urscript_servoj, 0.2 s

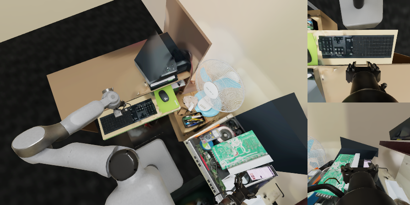R joints -77 80 33 117 7 -24 -6, 538 -220 141, 96 11 -24, 12 -99 2, 88. L joints 150 -53 -89 -120 34 -19 60, 27 559 32, 1 12 -99, -100 9 0, 50. Camera 125 219 1022, 13 25 -96, 89 -46 0
servoj([-1.3489, 1.4027, 0.5741, 2.0337, 0.1202, -0.4186, -0.0966]) # right
rq_move(0) # right
servoj([2.6142, -0.9259, -1.5586, -2.0969, 0.5883, -0.3288, 1.0396]) # left
rq_move(109) # left

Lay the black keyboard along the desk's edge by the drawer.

servoj([2.5999, -0.8887, -1.5548, -2.0872, 0.5703, -0.3072, 1.0598]) # left
rq_move(111) # left
